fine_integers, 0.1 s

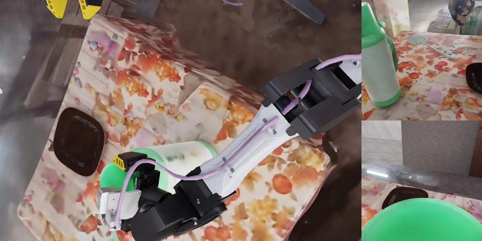R -526 75 162, -32 95 -2, 94 32 6, 94. L -280 391 148, -92 -37 -12, -38 93 -1, 94. Camera -107 -298 711, -33 46 -83, 43 -71 -56
-52640,7478,16228,-9390,-13944,-10007,9402,-27991,39147,14758,3140,-16686,3006,9415

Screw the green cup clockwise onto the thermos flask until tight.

-52145,6866,19211,-7685,-13837,-8047,9440,-27974,39124,14745,3139,-16683,3007,9440
